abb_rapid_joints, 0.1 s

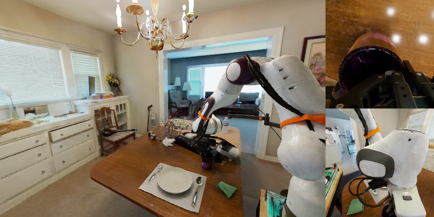R joints -36 31 -1 -122 3 155 31, 454 -346 82, 1 -1 -100, 95 32 1, 10. Camera 147 516 627, 60 -77 -21, -79 -61 -1
MoveAbsJ [-36.0,30.8,-1.0,-122.4,3.2,155.3,30.8], vmax, fine, tool0;
g_MoveTo 9.6;

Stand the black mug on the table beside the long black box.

MoveAbsJ [-35.9,30.8,-1.2,-122.6,3.2,155.0,30.9], vmax, fine, tool0;
g_MoveTo 0.0;
